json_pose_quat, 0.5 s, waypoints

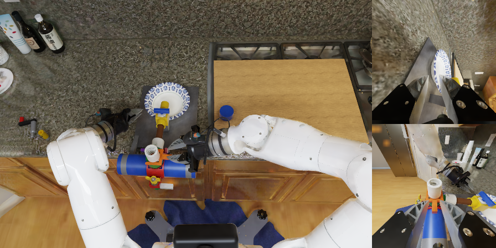R 347 103 202, 7 86 -50, 100 -7 1, 23. L 584 246 67, 70 -54 -47, 17 -51 84, 24. Camera -12 0 1031, 49 6 -87, 0 -100 -7
{"right": {"position": [0.347, 0.103, 0.202], "rotation": [0.339, -0.633, -0.591, -0.368], "gripper": 0.023}, "left": {"position": [0.584, 0.246, 0.067], "rotation": [0.421, 0.818, 0.257, 0.295], "gripper": 0.024}}

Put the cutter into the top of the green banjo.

{"left": {"position": [0.537, 0.432, 0.084], "rotation": [0.182, 0.885, 0.252, 0.347], "gripper": 0.039}}
